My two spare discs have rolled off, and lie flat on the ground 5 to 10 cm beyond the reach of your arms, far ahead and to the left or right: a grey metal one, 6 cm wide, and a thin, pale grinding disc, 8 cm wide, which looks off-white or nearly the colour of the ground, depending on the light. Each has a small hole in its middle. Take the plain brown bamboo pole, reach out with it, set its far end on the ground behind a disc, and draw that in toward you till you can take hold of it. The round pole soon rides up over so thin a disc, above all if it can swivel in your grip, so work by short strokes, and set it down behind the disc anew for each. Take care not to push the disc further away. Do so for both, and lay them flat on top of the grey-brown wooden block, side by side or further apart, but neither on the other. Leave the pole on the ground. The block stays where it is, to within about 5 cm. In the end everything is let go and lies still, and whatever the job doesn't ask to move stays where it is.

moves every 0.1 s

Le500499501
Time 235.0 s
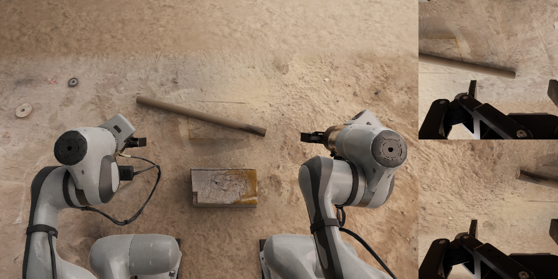C566 R584691339502587549400501503087e564650189 L428697338500590544400499502088e440649191

L500500502499498500500e499496504
L501499505498497500500e497492508
L501498509497495500500e495486514
L502497512496494499500e494482518
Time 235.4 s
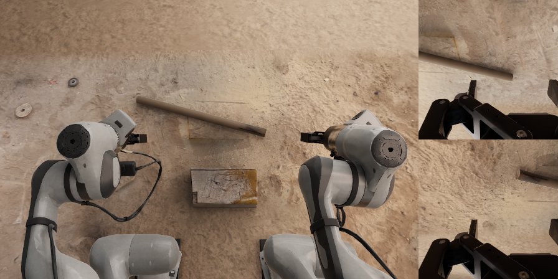C566 R584691339502587549400501503087e564650189 L428697340498591541400500496088e439645194

L503498514496492499500e493480521
L504498517496491500500e493479525
L506499520495490501500e493477530
L507500523495489501500e494475535
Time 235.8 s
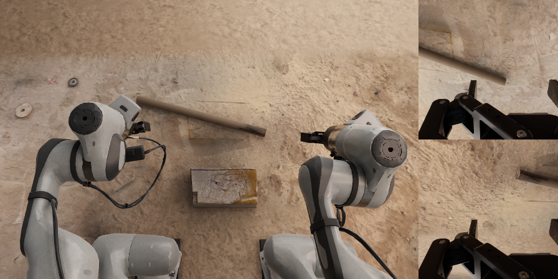C566 R584691339502587549400501503087e564650189 L430697347494594535402500482088e436637205

L508500526495488501500e495475540
L511502528495487501500e496477542
L513504530495486502500e498478547
L516507534496486503500e501479551
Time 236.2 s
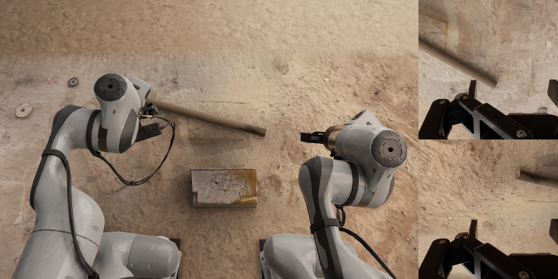C566 R584691339502587549400501503087e564650189 L434699359486596526407497463088e435628222

L519509535497486504500e504483553
L522512535497486504500e507486554
L525515536498485505500e510490556
L528519537499485506500e513494558
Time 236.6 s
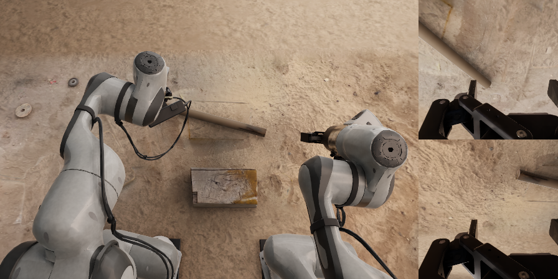C566 R584691339502587549400501503087e564650189 L444705373476595519418490444088e438623245

L531523537501485506500e516498558
L534525535502486506500e519503556
L536528533502487506500e522507554
L538532531503487506500e525511553
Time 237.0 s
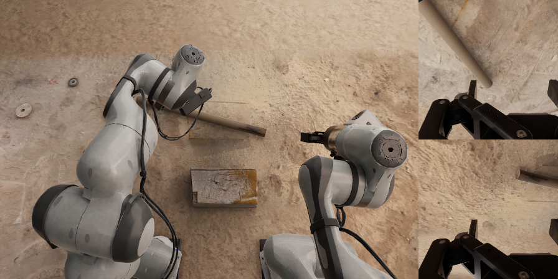C566 R584691339502587549400501503087e564650189 L459717387465592515432485428088e446624267

L539535529504487506500e526515551
L538537526505488506500e528519547
L539537522505488506500e530522542
L539539519506489506500e530524539
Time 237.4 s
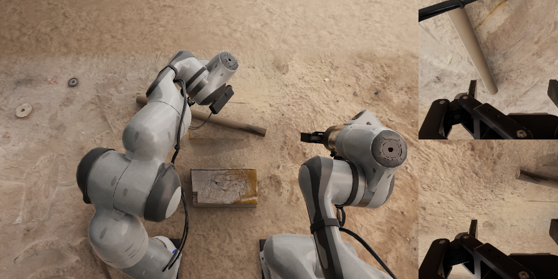C566 R584691339502587549400501503087e564650189 L475734397455588514447486416088e458632286

L537540516507490506500e529526535
L537540512507491505500e527527530
L534538508507492504500e526527525
L531536507507493503500e524527521
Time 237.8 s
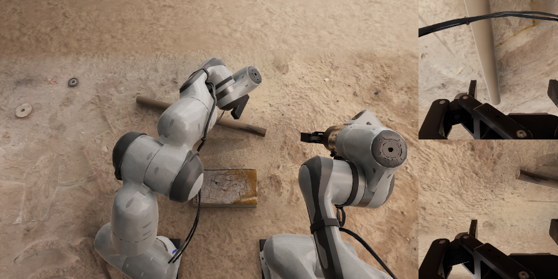C566 R584691339502587549400501503087e564650189 L490752401448584516459491409088e469643298

L528535504506494503500e523526518
L526532503506494503500e521525515
L522528502506495503500e518523512
L518523501505496502500e514519509
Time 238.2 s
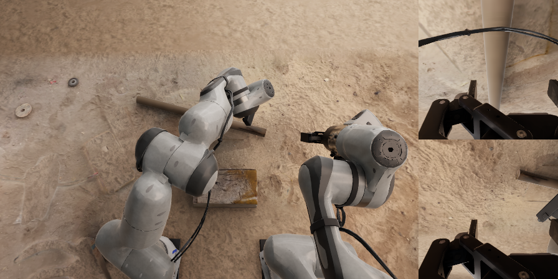C566 R584691339502587549400501503087e564650189 L500765401443580518466498406088e477653304

L513518500504497501500e510514506
L509512500503498501500e507510504
L506507500e504506503
L503502500e502503501
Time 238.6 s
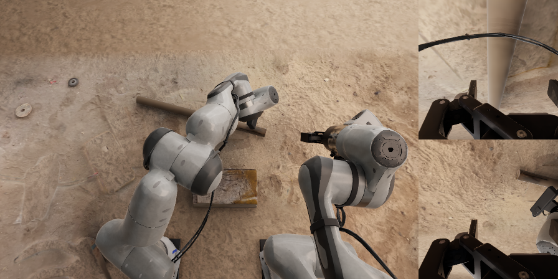C566 R584691339502587549400501503087e564650189 L503770401442579520469500405088e480657306

hold
hold
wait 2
L497509504
L494519509500499500500
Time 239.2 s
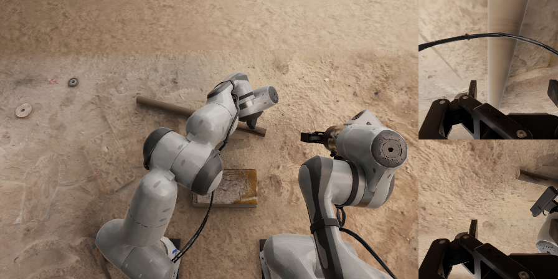C566 R584691339502587549400501503087e564650189 L503772402441579519469500405088e480658307

L493527510
L495526508
L499512503
L500510503
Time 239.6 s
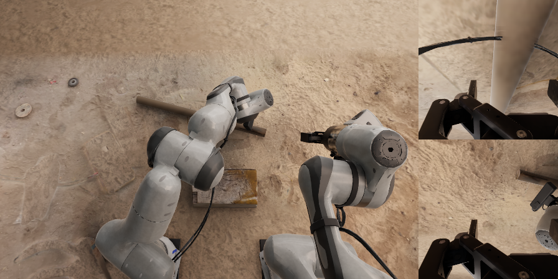C566 R584691339502587549400501503087e564650189 L501780404441579519470500405088e481663310

L499512503
L498517502
L499510502
L499505502
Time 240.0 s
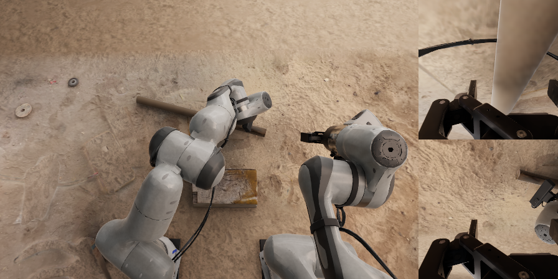C566 R584691339502587549400501503087e564650189 L500785404441579519470500405088e481665311

L499505502
L498509501
L499509502
L500507502
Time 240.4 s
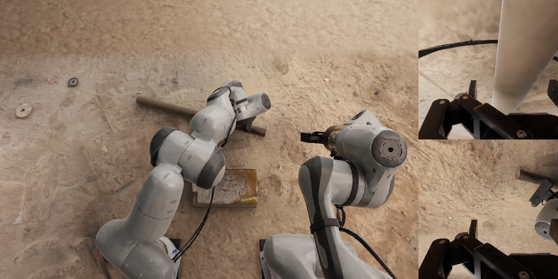C566 R584691339502587549400501503087e564650189 L499787404441579519470500405088e481667312

L500507502
L500505501
L500503501500499500460
L500501502500499500460
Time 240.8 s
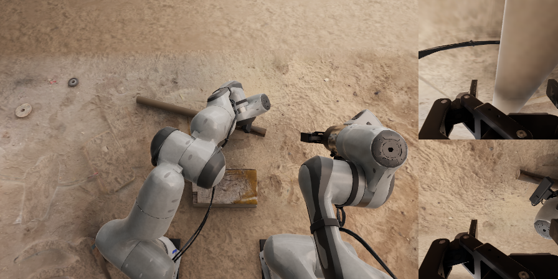C566 R584691339502587549400501503087e564650189 L499789405441579519470500405080e482668312

L500501501500500500460
L500502500500500500460
L500501500500500500460
L500500500500500500460
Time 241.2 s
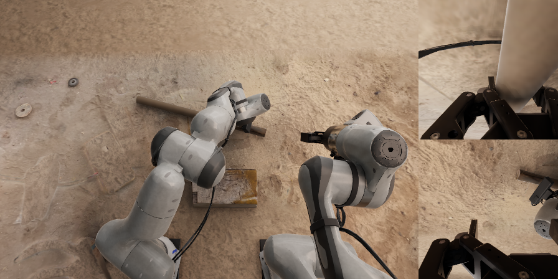C566 R584691339502587549400501503087e564650189 L499789405441579518470500405045e482668313

L500500500500500500460
L500500500500500500460
L500500500500500500460
L500500500500500500460
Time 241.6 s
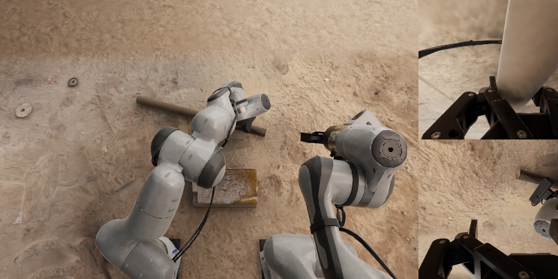C566 R584691339502587549400501503087e564650189 L499789405441579518470500405043e481667312

L500479500
L500457500
L499439500500500499490
L499438499
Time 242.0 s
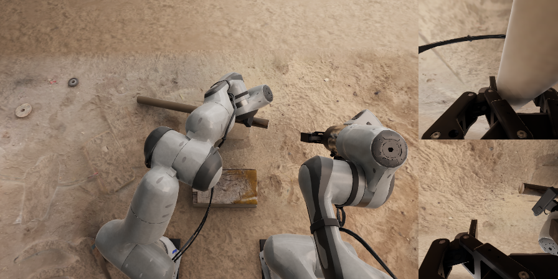C566 R584691339502587549400501503087e564650189 L500772405442580519470501405044e479659308

L492452499
L487457500499500500490
L474461503499503499490
L466463504499506498490
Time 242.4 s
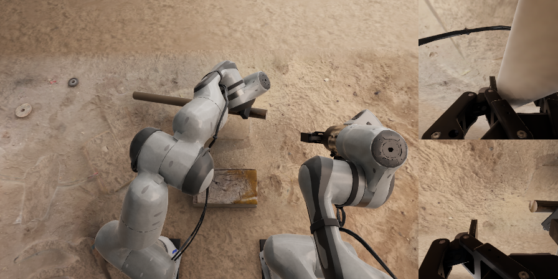C566 R584691339502587549400501503087e564650189 L493756406444581519468500405044e473649303

L462475504500506498490
L465481504500505499490
L470484504500504500490
L470482505500504499490
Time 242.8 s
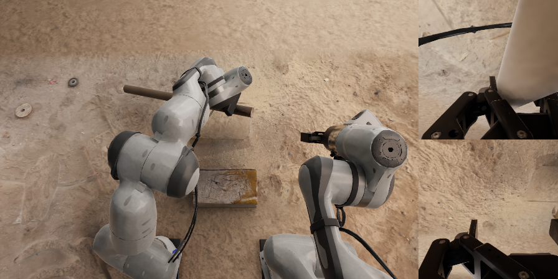C566 R584691339502587549400501503087e564650189 L479750407448583521462500408044e464641299

L466481505500505499490
L466482504500505499490
L467483503500504499490
L469483503500504499490
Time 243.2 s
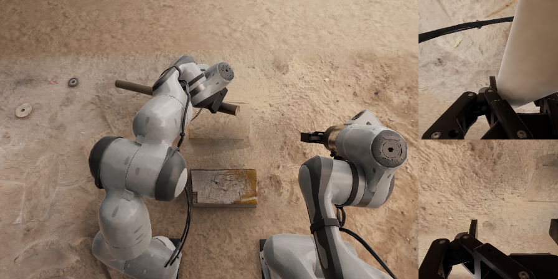C566 R584691339502587549400501503087e564650189 L465745409451584523456500410044e457636294

L468483504500504499490
L467484502500505499490
L467485501500505499490
L468485501500505499490
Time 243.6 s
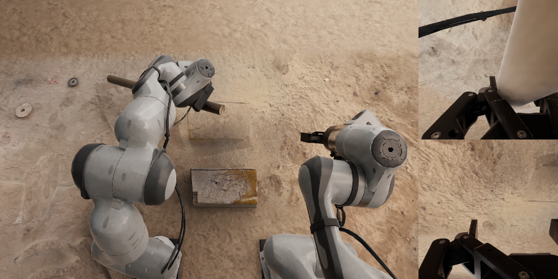C566 R584691339502587549400501503087e564650189 L452740409454585525451500413044e452633290

L467485501500504499490
L467486501500504498490
L468486500500505498490
L467486500500505499490
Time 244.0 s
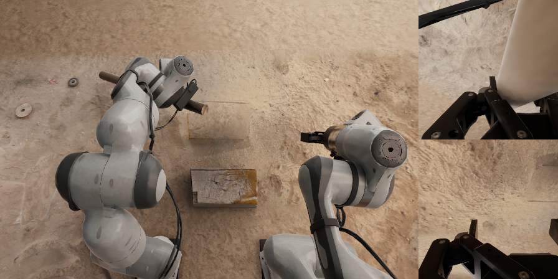C566 R584691339502587549400501503087e564650189 L438736409458587527446500416044e447630286

L467487499500505499490
L469488499499505499490
L467488499499505498490
L466488499500504498490
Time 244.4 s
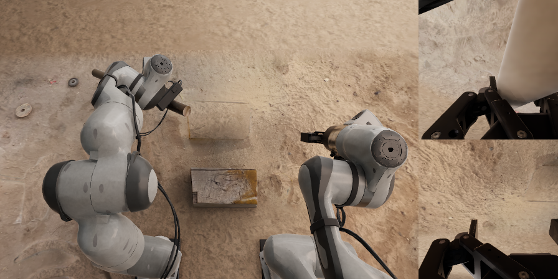C566 R584691339502587549400501503087e564650189 L424734408461588528440499420044e443628283

L467488499500504498490
L467489498500505499490
L468490498500505499490
L469490498500505498490
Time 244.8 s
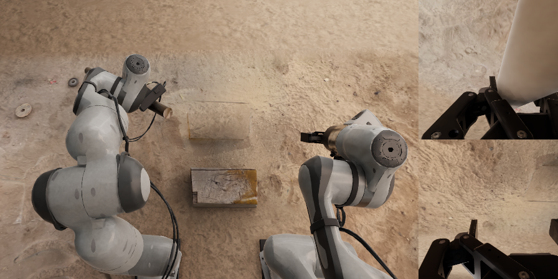C566 R584691339502587549400501503087e564650189 L410731407465589529436499424044e439627280

L467493497500505498490
L467493498500505498490
L470495498500505499490
L469497498500505499490
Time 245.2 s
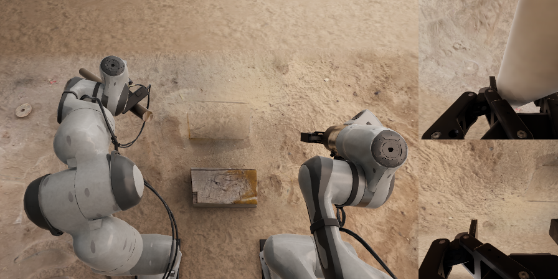C566 R584691339502587549400501503087e564650189 L396731404469591529431499428044e436627280

L468498499502505500490
L469500499502504500490
L469501497504504502490
L470503498505504503490
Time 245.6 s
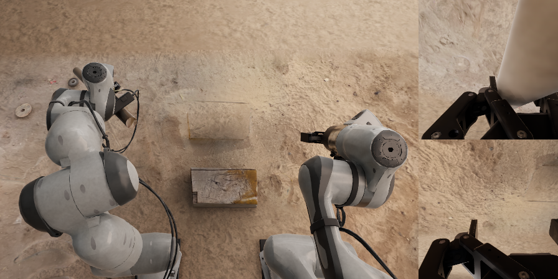C566 R584691339502587549400501503087e564650189 L383733402470590533427500432044e434628280

L470503498506504503490
L468506496506504503490
L470506498506505504490
L471507497506504504490
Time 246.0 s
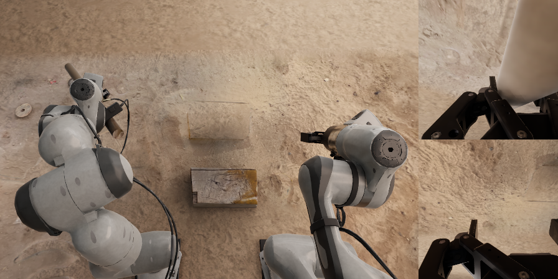C566 R584691339502587549400501503087e564650189 L371738400468586540423501436044e430629282

L470509496506503504490
L470508497506504504490
L470510497506504504490
L470511496506504503490
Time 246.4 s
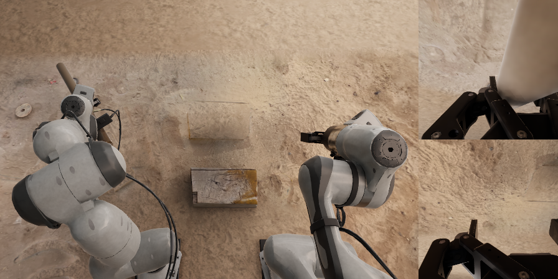C566 R584691339502587549400501503087e564650189 L358745396466582546420500440044e425632287

L472510498506505503490
L473508497506504503490
L481502499504502502490
L488499503504502502490
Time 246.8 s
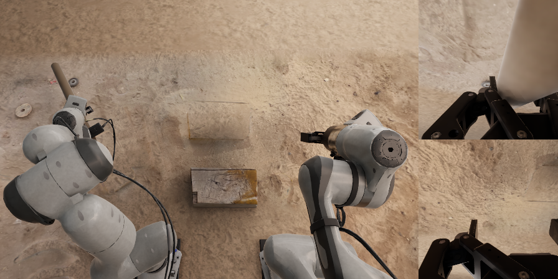C566 R584691339502587549400501503087e564650189 L349750394466578552417501444044e417636289

L489498503504502502490
L484501500504502503490
L486502499503502502490
L491497503503502502490
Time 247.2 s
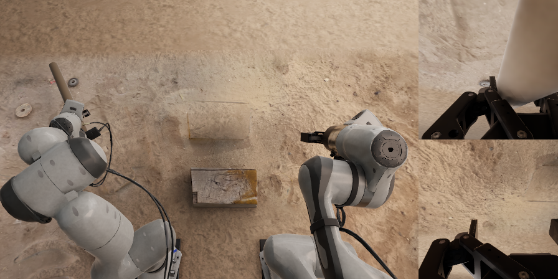C566 R584691339502587549400501503087e564650189 L344753393465576554416501446044e412638290

L493494504503501501490
L492496502503501501490
L492498502503501501490
L492497502503501502490
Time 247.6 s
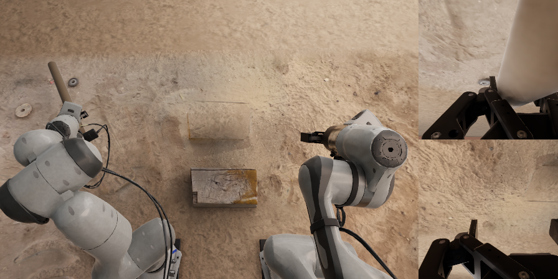C566 R584691339502587549400501503087e564650189 L341755392465575556416501447044e410639290

L494496503503501502490
L496494503
L497492504
L498493503
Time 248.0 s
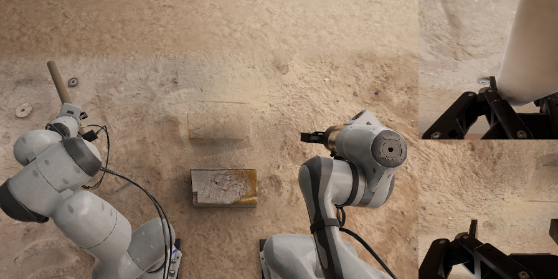C566 R584691339502587549400501503087e564650189 L341755392465574557415501447044e409640291

L499493503
L499493503
L498493503
L499494502
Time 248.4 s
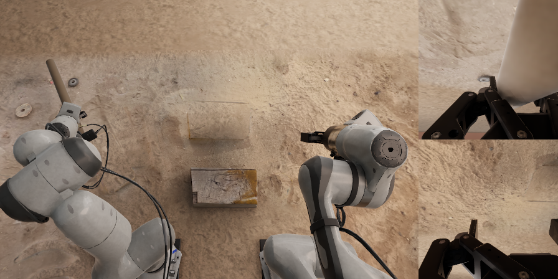C566 R584691339502587549400501503087e564650189 L340754393465574558415501447044e409640291

L500497500
hold
hold
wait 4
L505511508499500499490
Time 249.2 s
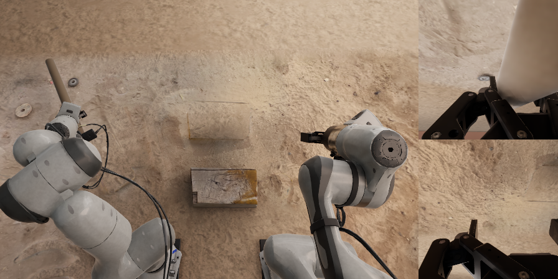C566 R584691339502587549400501503087e564650189 L340754393465573558415501447044e409641292

L510521516
L513529523498500499490
L512528524498500499490
L506527515496500498490
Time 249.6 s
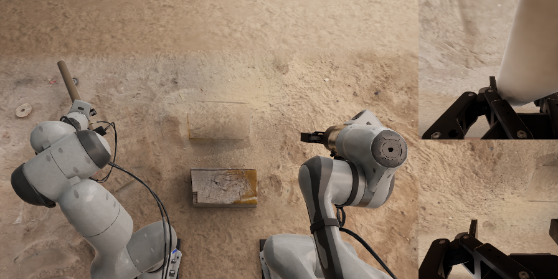C566 R584691339502587549400501503087e564650189 L346764401467576556415501448044e410646300

L502529508494499497490
L505525496494499497490
L509518489495500497490
L515510476496500498490
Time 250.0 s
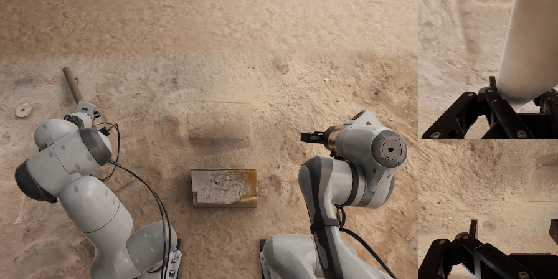C566 R584691339502587549400501503087e564650189 L348772399469581551415501447044e410648302

L519506468497500498490
L521502466
L521502468
L519503469
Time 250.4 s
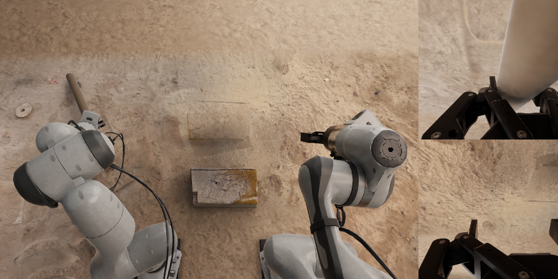C566 R584691339502587549400501503087e564650189 L356773387470581550415501447044e414643299

L519503469
L519502468
L518501468498500500490
L513492476502500502490
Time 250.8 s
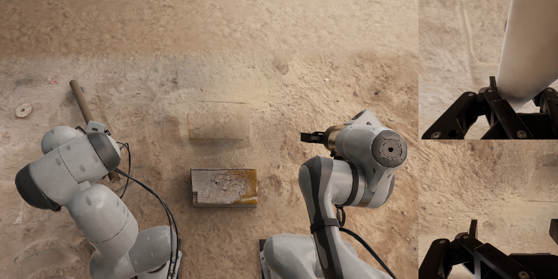C566 R584691339502587549400501503087e564650189 L364772375470581550415501447044e419639296

L508484484507500505490
L497483502507500505490
L491491514504500503490
L481493529
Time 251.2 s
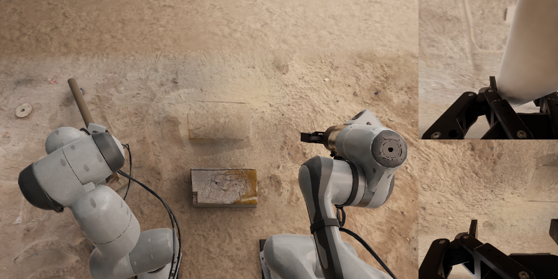C566 R584691339502587549400501503087e564650189 L362766377466575557415501447044e421638296

L480497531500500501490
L487511521495500498490
L492518514494500497490
L500521498494500496490
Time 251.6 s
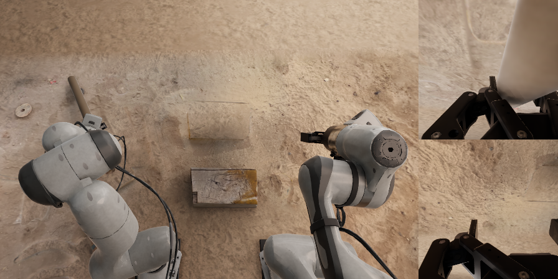C566 R584691339502587549400501503087e564650189 L358770385468579553415501447044e419641298

L505518487495500496490
L515512474494500497490
L519505469495500498490
L521501467496500498490
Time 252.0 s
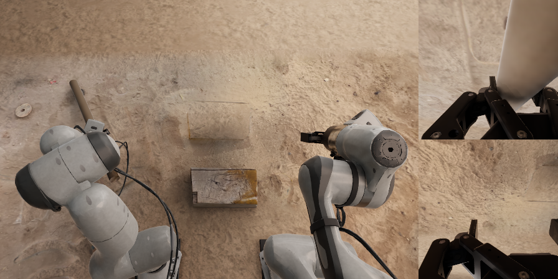C566 R584691339502587549400501503087e564650189 L363773376471583548415501447044e419639296

L520502467496500498490
L517503467496500498490
L519503468496500498490
L519503468496500498490
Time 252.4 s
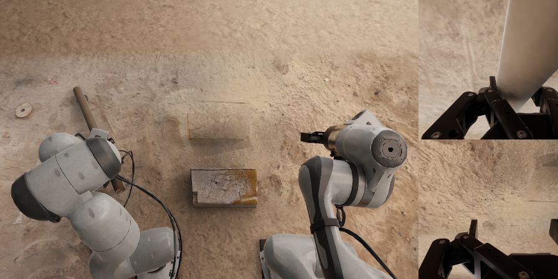C566 R584691339502587549400501503087e564650189 L371773364474585545415502447044e423634289

L519503468496500499490
L516497472497500500490
L513492477
L504479490502500502490
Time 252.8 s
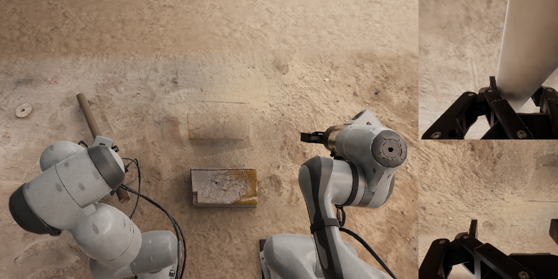C566 R584691339502587549400501503087e564650189 L377770355474586544415501447044e427629282

L498470499504500503490
L496466503505500504490
L498469502504500503490
L499483499502500502490
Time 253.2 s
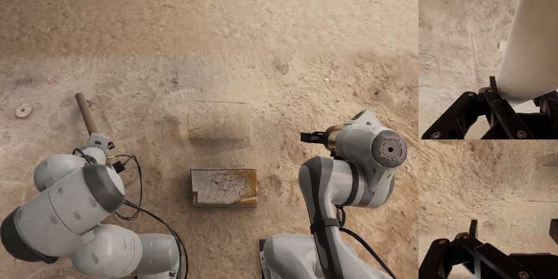C566 R584691339502587549400501503087e564650189 L376757356470581550415501447044e430625270

L499495500
L499503499
hold
L499499502
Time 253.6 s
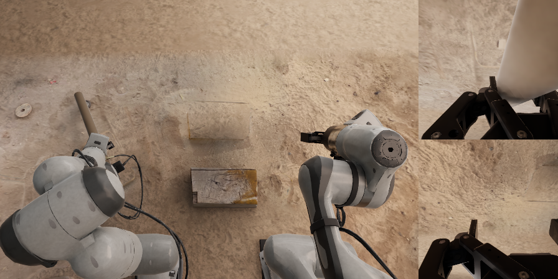C566 R584691339502587549400501503087e564650189 L376757355470581550415501447043e430625269

hold
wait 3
L493500512
L486500523
L481500531
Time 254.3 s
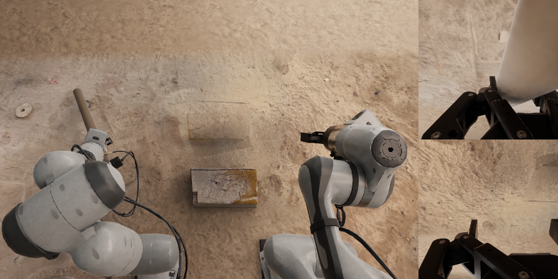C566 R584691339502587549400501503087e564650189 L372756362470581550415500447043e429626273

L481501528
L481500524
L477500523
L470499519502498501490
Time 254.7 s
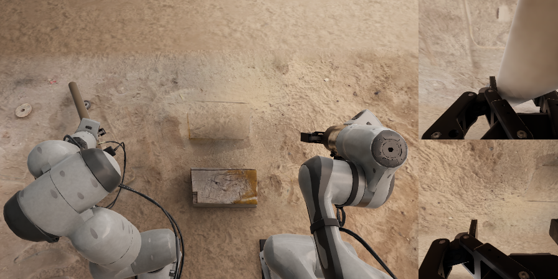C566 R584691339502587549400501503087e564650189 L363756371469581550415500447043e425629281

L467499516504496502490
L479500510503497502490
L477500506503497502490
L469497504504496502490
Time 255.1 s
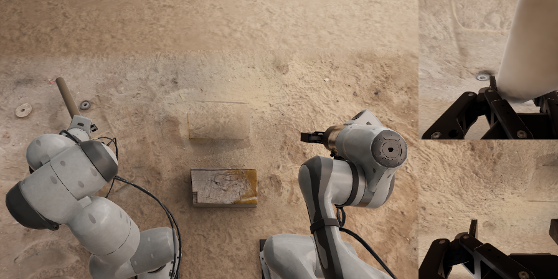C566 R584691339502587549400501503087e564650189 L352756376464577552418500443043e421633287

L466497504504496502490
L468501501502497501490
L471500500501497500490
L470498497501496501490
